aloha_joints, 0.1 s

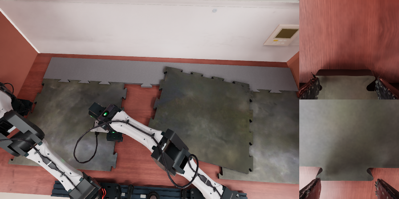R joints 59 145 129 -70 0 -30, 253 188 41, 3 7 -100, 100 1 3, 58. L joints 50 143 124 -61 -9 -38, 319 671 36, 0 23 -97, 100 -2 0, 58. Camera 43 17 832, 45 3 -89, 6 -100 -1
[0.872, 2.500, 2.171, -1.072, -0.152, -0.657, 0.63, 1.038, 2.525, 2.256, -1.230, 0.002, -0.531, 0.62]

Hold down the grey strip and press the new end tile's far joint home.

[0.870, 2.489, 2.252, -1.158, -0.151, -0.647, 0.16, 1.014, 2.521, 2.349, -1.327, -0.016, -0.524, 0.16]
